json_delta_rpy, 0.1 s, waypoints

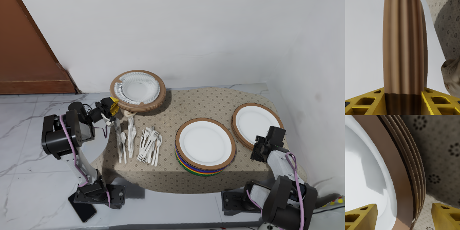R 237 -377 45, 47 -9 -88, -85 21 -47, 54. L 381 288 138, 69 -72 -8, -7 4 -100, 29. Camera -159 19 965, 51 1 -86, 5 -100 2

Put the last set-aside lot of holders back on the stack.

{"right": {"position": {"x": 2.6, "y": 1.1, "z": -6.7}, "rotation": {"roll": -0.3, "pitch": -0.6, "yaw": 0.5}, "grip": 0.58}, "left": {"position": {"x": -0.1, "y": -0.4, "z": -0.2}, "rotation": {"roll": 0.0, "pitch": 0.2, "yaw": -0.1}, "grip": 0.00}}
